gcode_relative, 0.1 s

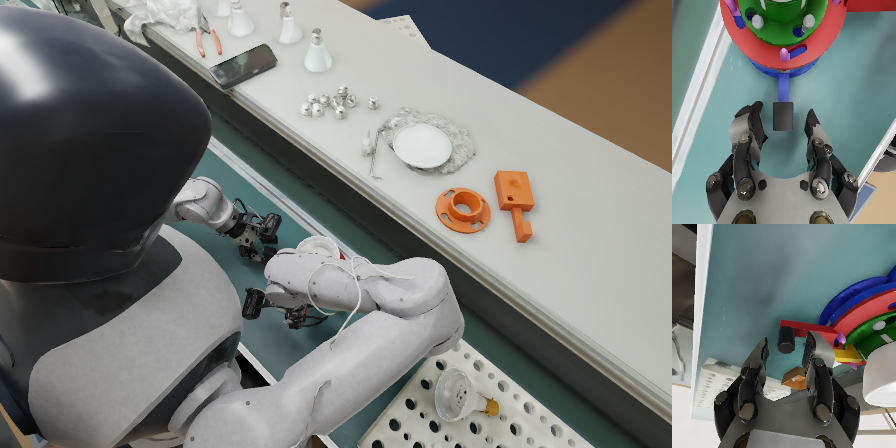R 234 -53 97, 0 0 -100, 81 58 0, 48. L 306 150 76, 26 -55 -79, -90 -43 1, 53. Camera 64 -334 1065, 38 35 -85, 68 -74 0

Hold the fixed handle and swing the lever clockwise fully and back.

T1 G91 G1 X-0.5 Y-0.1 Z-0.8 A0.0 B0.0 C0.0 S5.2
T2 G91 G1 X0.1 Y-0.4 Z-0.5 A0.0 B-0.2 C0.0 S13.5
